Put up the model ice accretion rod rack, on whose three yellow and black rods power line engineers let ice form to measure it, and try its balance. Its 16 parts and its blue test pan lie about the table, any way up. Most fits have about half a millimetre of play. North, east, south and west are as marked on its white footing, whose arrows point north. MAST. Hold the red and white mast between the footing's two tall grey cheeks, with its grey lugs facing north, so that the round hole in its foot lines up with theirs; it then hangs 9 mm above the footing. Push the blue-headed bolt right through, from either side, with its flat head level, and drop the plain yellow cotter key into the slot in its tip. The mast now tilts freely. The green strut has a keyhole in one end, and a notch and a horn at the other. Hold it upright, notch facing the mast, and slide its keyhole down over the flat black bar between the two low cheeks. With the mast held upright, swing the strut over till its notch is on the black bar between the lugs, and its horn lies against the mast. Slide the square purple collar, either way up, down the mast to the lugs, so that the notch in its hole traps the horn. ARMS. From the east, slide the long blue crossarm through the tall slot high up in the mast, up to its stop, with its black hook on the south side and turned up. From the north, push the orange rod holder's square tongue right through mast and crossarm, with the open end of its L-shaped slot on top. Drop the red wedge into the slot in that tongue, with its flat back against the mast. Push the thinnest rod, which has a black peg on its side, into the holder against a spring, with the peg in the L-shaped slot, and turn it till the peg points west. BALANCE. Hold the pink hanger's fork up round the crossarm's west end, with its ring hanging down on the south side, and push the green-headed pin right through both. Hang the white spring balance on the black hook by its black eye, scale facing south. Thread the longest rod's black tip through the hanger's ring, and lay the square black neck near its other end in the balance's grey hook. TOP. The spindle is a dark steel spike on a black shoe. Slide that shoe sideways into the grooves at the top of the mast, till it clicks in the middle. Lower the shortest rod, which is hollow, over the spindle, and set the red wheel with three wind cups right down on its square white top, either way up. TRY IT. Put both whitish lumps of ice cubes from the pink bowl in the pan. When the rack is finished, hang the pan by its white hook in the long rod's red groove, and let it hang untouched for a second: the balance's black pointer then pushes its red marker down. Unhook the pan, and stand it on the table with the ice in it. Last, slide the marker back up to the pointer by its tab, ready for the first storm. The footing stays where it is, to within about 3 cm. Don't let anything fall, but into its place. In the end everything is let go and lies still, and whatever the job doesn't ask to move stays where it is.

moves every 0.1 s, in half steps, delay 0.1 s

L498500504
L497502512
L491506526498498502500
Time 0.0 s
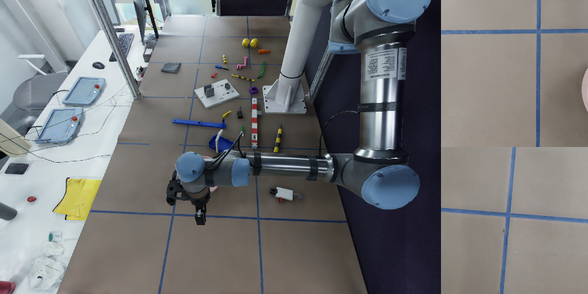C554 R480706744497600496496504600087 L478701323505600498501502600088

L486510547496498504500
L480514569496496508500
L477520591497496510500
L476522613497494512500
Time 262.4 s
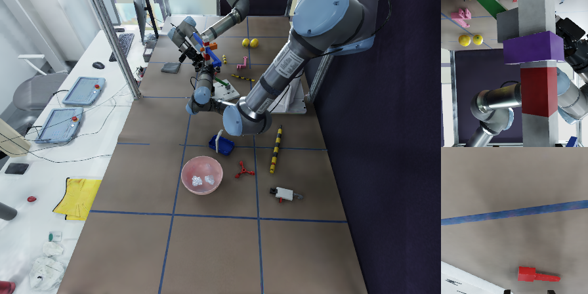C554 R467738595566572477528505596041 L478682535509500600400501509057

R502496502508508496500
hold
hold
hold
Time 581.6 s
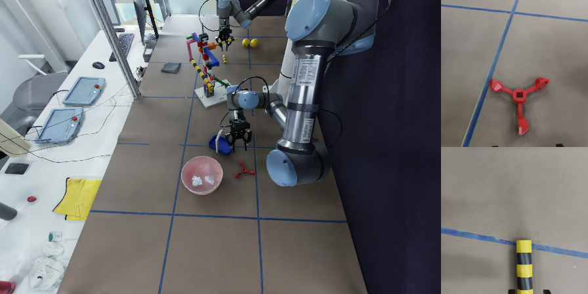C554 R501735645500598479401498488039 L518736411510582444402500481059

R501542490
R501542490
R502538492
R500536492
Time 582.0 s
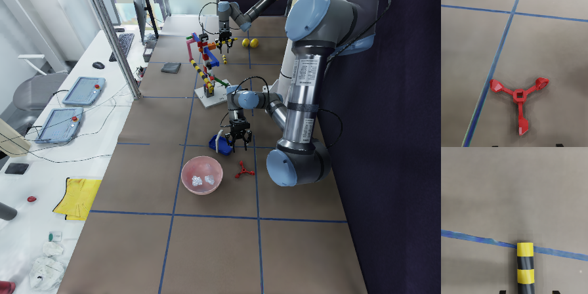C554 R501740644501598479401499488050 L518736411511582444402500481059

R500532492
R500528494
R500526494
R502524494
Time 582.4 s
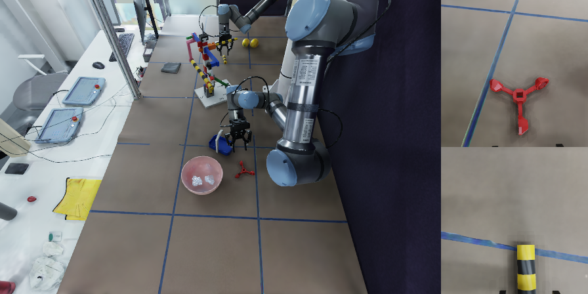C554 R501744643501598479401499488050 L518736411511582444402500481059

R502522494
R502520496
R500518496
R500516496
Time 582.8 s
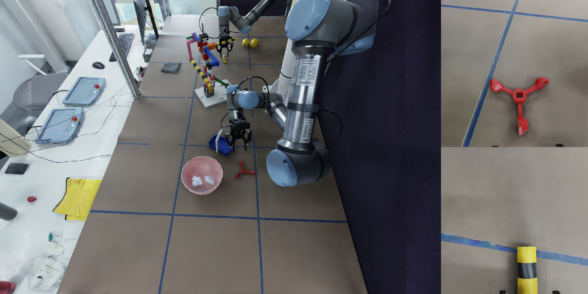C554 R501746643501598479401499488050 L518736411511582444402500481059

R500516496
R500512496
R500512496
R500510498
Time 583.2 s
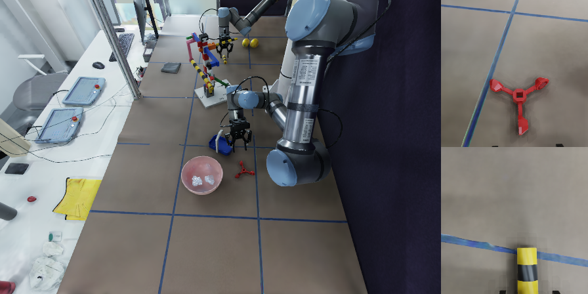C554 R501748642501598479401499488050 L518736411511582444402500481059

R502510498
R502510498
R502510498
R500510498
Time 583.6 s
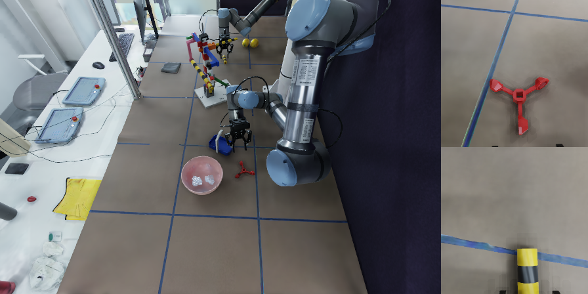C554 R501749642501598479401499488050 L518736411511582444402500481059

R500510498
R500510496
R500510496
R502510496
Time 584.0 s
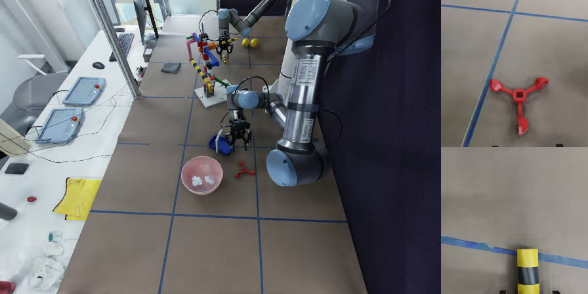C554 R501750642501598479401499488050 L518736411511582444402500481059

R502510498
R502508498
R500506498
R500504498
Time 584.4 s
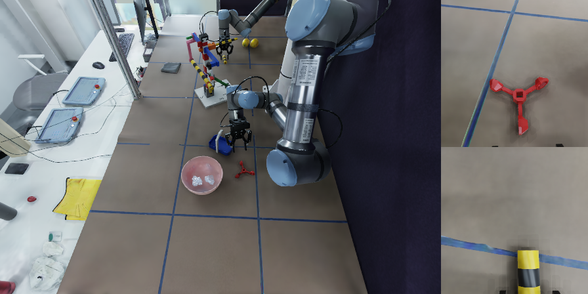C554 R501751642501598479401499488050 L518736411511582444402500481059

hold
hold
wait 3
R500500500498500500460
R500500500498500500460
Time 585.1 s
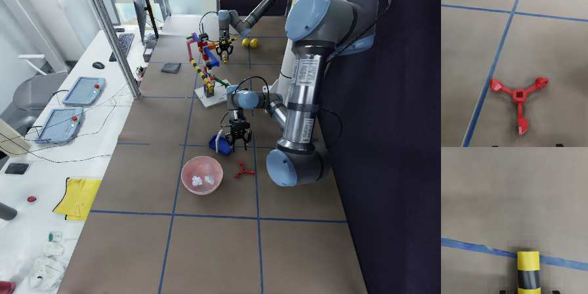C554 R501751641501598479401499488050 L518736411511582444402500481059

R500500500500500500460
hold
R500498502500500500465
R500498502500500500477
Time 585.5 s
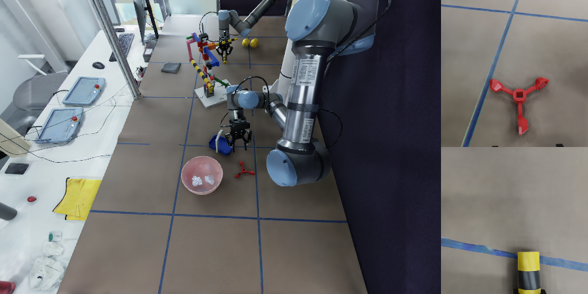C554 R501751641501598479401499488022 L518736411511582444402500481059

R500498502500500500477
R500498502500500500477
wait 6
R500494498
R500488498
R500472500
R500458500
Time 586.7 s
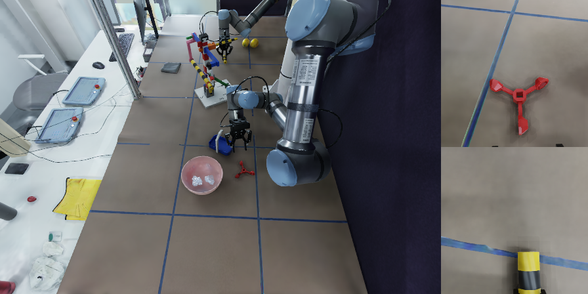C554 R501751641501598479401499488022 L518736411510582444402500481059

R500448500
R500440500
R500446500
R500454500
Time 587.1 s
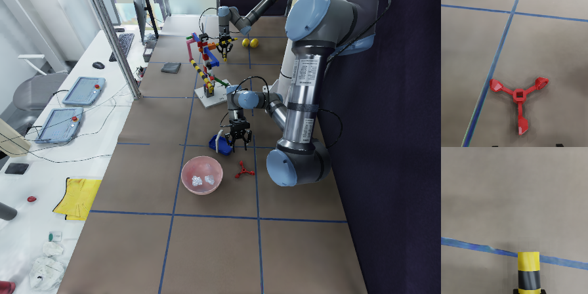C554 R501745641501598479401499488022 L518736411510582444402500481059

R500468500
R500480500
R500490500
R500496500
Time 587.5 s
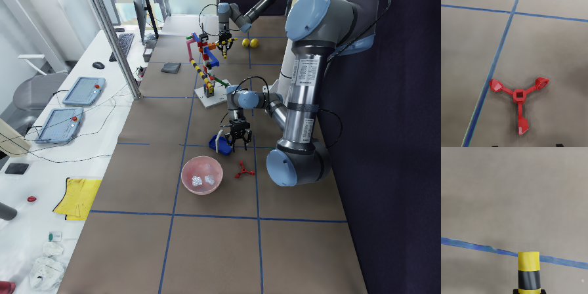C554 R501740641501598479401499488022 L518736411511582444402500481059

hold
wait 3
R496498496500496504490
R483488481499490510490
R466472458499478520490
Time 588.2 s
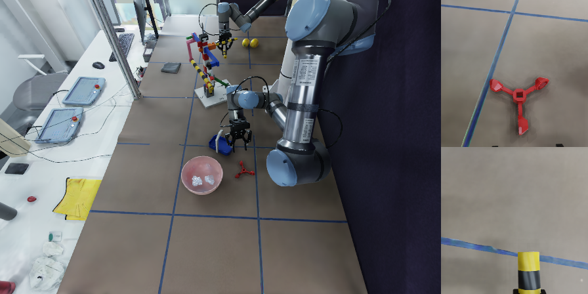C554 R501740641501598479401498488022 L518736411511582444402500481059

R444448427498464532490
R420422396496450546490
R401392367497438560490
R388360344500428572490
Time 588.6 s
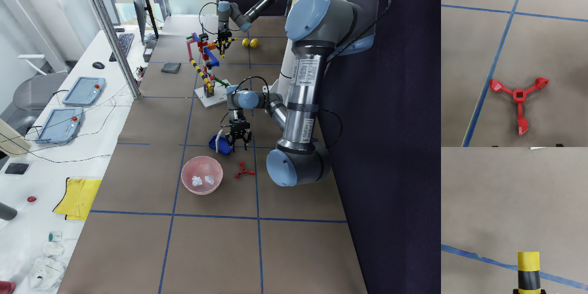C554 R495735634492597478404487475022 L518736411511582444402500481059

R380324322502422584490
R408354357502438568490
R410328349504438576490
R414300342506436584490
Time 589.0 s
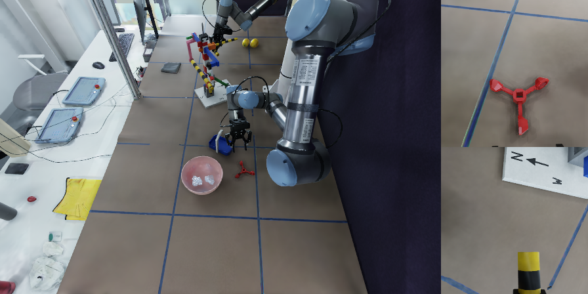C554 R481717616471591472424460449022 L518736411511582444402500481059

R433334373506450568490
R435296361508446578490
R441264359511446586490
R456306388510458570490
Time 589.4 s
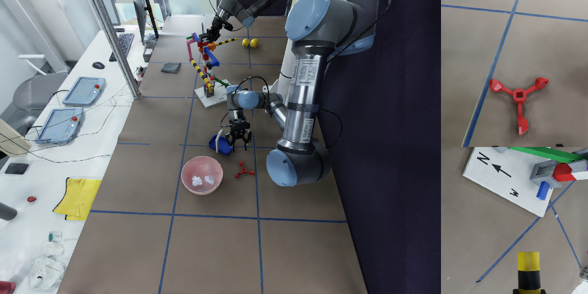C554 R472696599451580465453442433022 L518736411511582444402500481059

R462272384510458580490
R474246391513462587490
R483294415510470570490
R492266420512472577490
